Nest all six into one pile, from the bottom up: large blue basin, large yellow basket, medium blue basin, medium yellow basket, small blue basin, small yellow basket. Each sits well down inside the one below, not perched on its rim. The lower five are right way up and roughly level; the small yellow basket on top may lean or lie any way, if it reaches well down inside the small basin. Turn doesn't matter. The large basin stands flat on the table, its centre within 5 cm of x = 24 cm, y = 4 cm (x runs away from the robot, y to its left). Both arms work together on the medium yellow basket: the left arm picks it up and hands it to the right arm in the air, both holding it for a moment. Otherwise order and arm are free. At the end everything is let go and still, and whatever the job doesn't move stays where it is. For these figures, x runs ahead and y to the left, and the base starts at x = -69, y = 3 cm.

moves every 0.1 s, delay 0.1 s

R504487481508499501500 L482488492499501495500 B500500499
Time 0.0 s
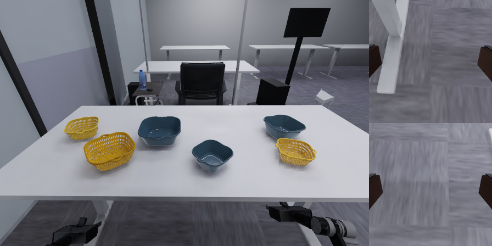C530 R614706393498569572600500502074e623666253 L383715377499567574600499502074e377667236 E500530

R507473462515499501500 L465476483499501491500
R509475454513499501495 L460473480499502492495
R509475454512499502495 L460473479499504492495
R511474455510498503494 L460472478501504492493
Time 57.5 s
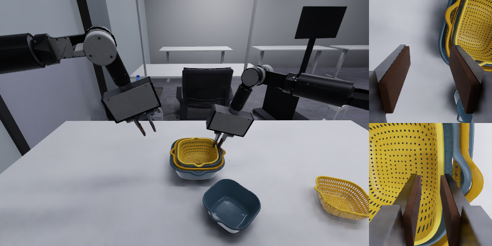C530 R531606390475596514597525500014e617534328 L469579374523595520593473524030e377519322 E500530

R530458495500499500516 L470470493
R537462493501500500505 L469468493
R541467491 L469468493
R543468490 L469468493
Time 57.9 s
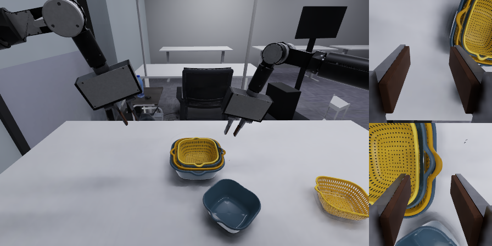C530 R547589387475596515597525501030e629525322 L455565370523595520593473524030e367514316 E500530

R542468490 L470468493
R542467490 L469468493
R541468491 L469469493
R524482495 L483482496
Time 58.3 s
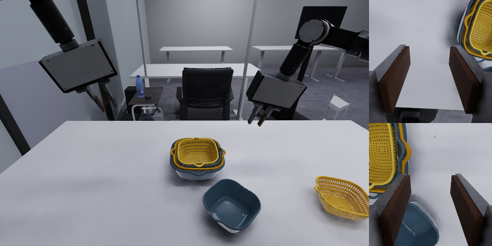C530 R563576383475596515597525501030e640520316 L443553367523595520593473524030e360510312 E500530

R505495499 L497495499
hold
hold
L516513503500505501500e510504508
L559548505500518502500e537517526
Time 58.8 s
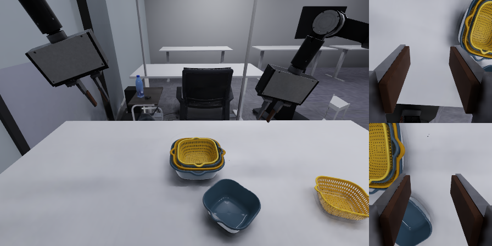C530 R567573382475596515597525501030e644518314 L442551367523595520593473523030e361511312 E500530

L605588497500532503500e567536543
L634616475499541502500e588555547
L579570476499524500500e553535525
L572565462498524498500e549538517
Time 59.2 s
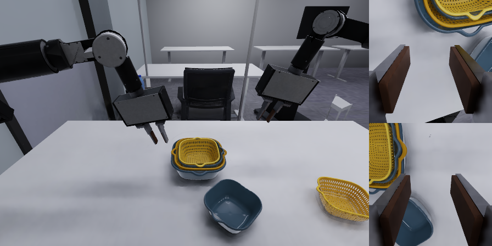C530 R568573381475596515597525500030e644518313 L487587361528596508594474477030e389528327 E500530

L599581442498533495500e568552517
L573562446498524496500e553542509
L525522478499509499500e519516502
L504504496
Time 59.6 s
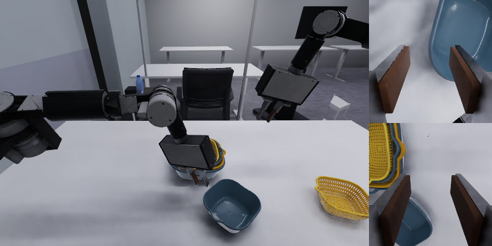C530 R567573382475596515597525501030e644518313 L514610344534594497580469449030e405540331 E500530

hold
hold
hold
L501505499
L502510498
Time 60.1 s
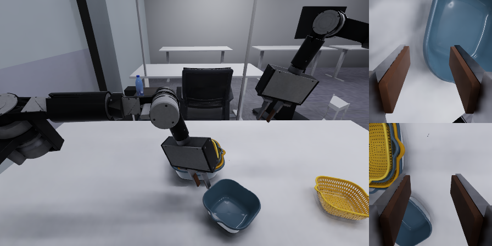C530 R567573382475596515597525501030e644518313 L514611343534594496580469448030e407542331 E500530

L502512497
L502512497
L503512498
L504511498
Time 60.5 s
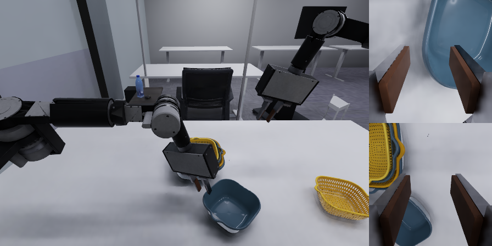C530 R567573382475596515597525501030e644518313 L516616342534594496580469448030e408544331 E500530

L504511499
L503511500
L502509499500501500490
L502506499500501500490
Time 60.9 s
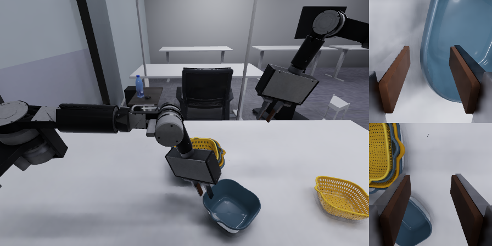C530 R567573382475596515597525501030e644518313 L517620342534594496580469448027e409546331 E500530

L501503500500500500476
L500501500500500500478
hold
hold
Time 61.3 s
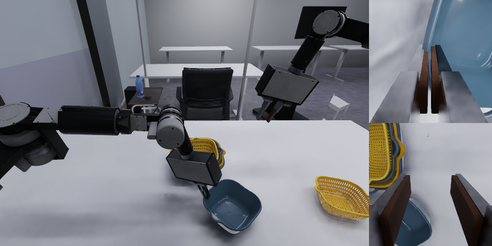C530 R567573382475596515597525501030e644518313 L517621342534594496579469448001e409547332 E500530

hold
hold
L500494500
L500488500
L500478503
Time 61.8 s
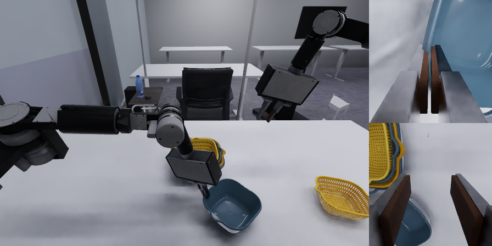C530 R567573382475596515597525501030e644518313 L517619342534594496580469448001e409545331 E500530

L499470505
L497469508
L496471511
L494472516
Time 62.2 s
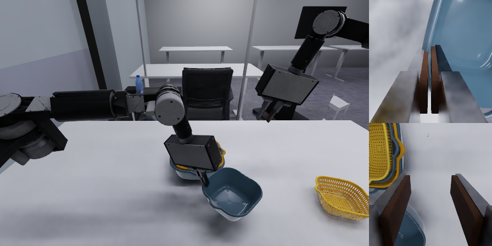C530 R567573382475596515597525501030e644518313 L516608345534594496579469448001e409541330 E500530

L493472519
L492473522
L491473525
L495485514
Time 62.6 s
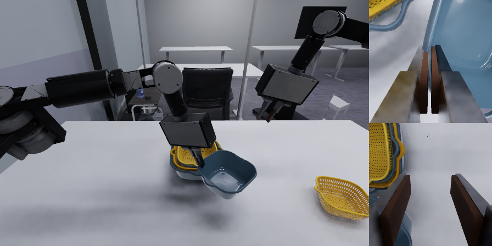C530 R567573382475596515597525501030e644518313 L512594355534594496579469448001e409537329 E500530

L500496503
hold
hold
L499500502500498500500e499499500
L496501507500492501500e498497499
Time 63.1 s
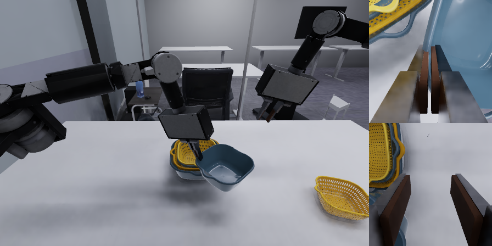C530 R567573382475596515597525501030e644518313 L512594356534594496580469449001e409535328 E500530

L493501514500485502500e497495499
L490501520500481502500e497494498
L487502525500477502500e495492498
L484501528500473502500e495491497
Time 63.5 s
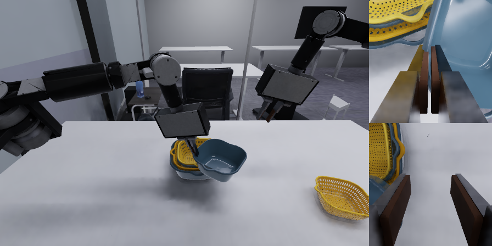C530 R567573382475596515597525501030e644518313 L508594364531595505592471475001e408533328 E500530

L483500528500473501500e494490497
L483499527501474500500e494490497
L483498525502476499500e494491497
L486498521501479499500e495493498
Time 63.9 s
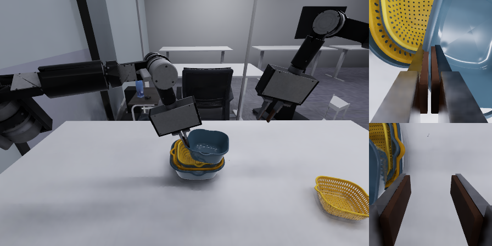C530 R567573382475596515597525501030e644518313 L501594376526595518595471513001e406529327 E500530

L489498516501484499500e498495498
L494499509501491499500e498497499
L497500503e500499499
hold
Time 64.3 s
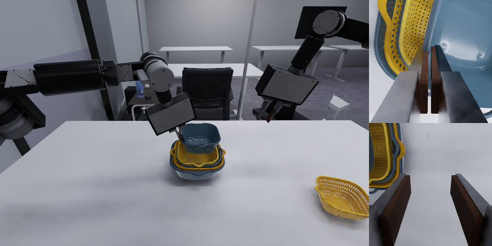C530 R567573382475596515597525501030e644518313 L497594381524594523591470528001e404528326 E500530

hold
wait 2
L499505500
L499510501
L498512501500501499500
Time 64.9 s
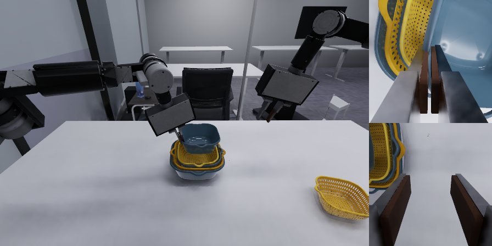C530 R567573382475596515597525501030e644518313 L497596381524594523591470528001e404528327 E500530

L498513500
L498513500
L499513500
L500512500
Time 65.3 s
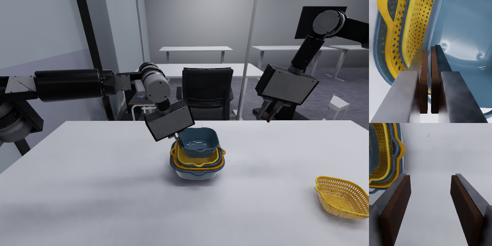C530 R567573382475596515597525501030e644518313 L497601381525594523591469527001e402531328 E500530

L500512500
L499513500
L499513500
L500513500
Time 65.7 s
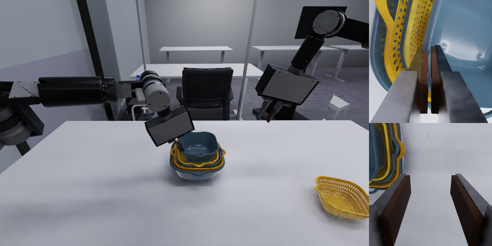C530 R567573382475596515597525501030e644518313 L497606381525594523591469527001e401533329 E500530

L500512500
L500512500
L500513500
L499510500
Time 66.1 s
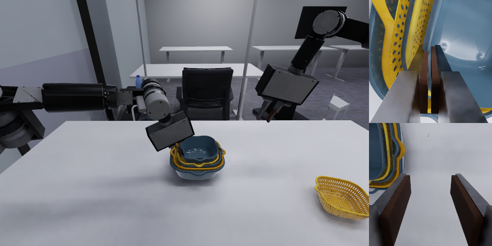C530 R567573382475596515597525501030e644518313 L497611381525594523591469527001e401535329 E500530

L499506499
L501502500500500500514
L502500501500500500509
L502500500500500500505
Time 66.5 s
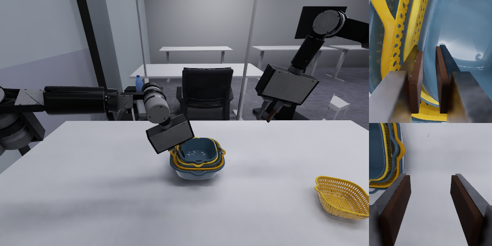C530 R567573382475596515597525501030e644518313 L497613381525594523591469527011e401536330 E500530

L503500500
L500494500
L497489499
L494479498
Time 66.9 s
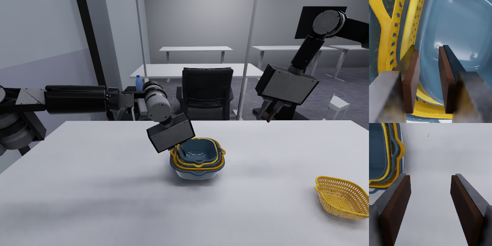C530 R567573382475596515597525501030e644518313 L497611381525594523591469527013e401535329 E500530

L491470497
L480463495500500500517
L469459493500500500517
L463463492500500500505
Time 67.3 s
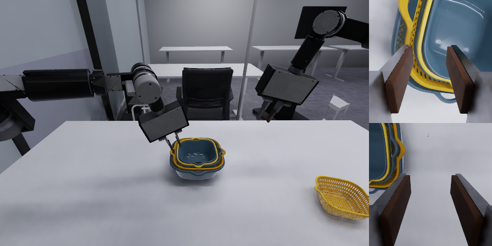C530 R567573382475596515597525501030e644518313 L490598379525594522591470527027e395528327 E500530

L460467491
L458467490
L459468490
L458468491
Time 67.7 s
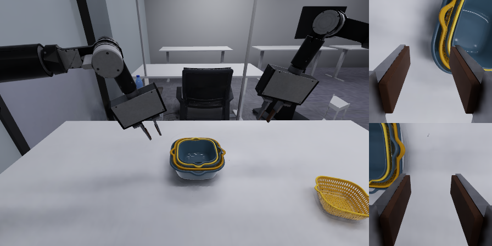C530 R567573382475596515597525501030e644518314 L472583375525594522591470527030e379521323 E500530

L458469491
L477482495
L496495499
hold
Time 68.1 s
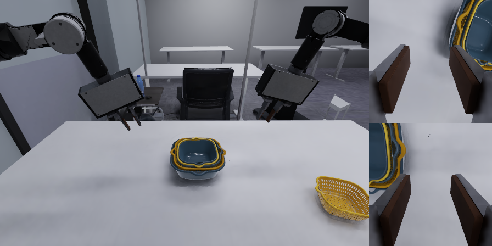C530 R567573382475596515597525501030e644518314 L459573372525594522591469528030e367517319 E500530

hold
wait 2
R506501500500502500500e505501498
R521503498499506500500e518502493
R541506494499511500500e533502485
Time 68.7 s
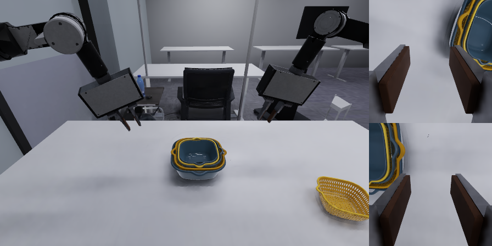C530 R569574382475596515597525498030e647518312 L459573372525594522591470527030e367517319 E500530

R558510488498516501500e548504476
R569515481497519501500e556508467
R576520473497522501500e563512458
R576525463497524503500e564517450
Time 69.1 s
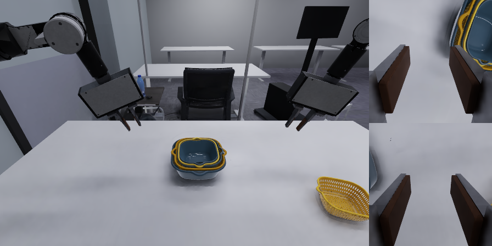C530 R595579375479596518593526473030e667521300 L459573372525594522591470527030e367517319 E500530

R575530454496525504500e565523441
R568534447495525505500e559528437
R555536442495524506500e551532434
R542536441495522507500e542535435
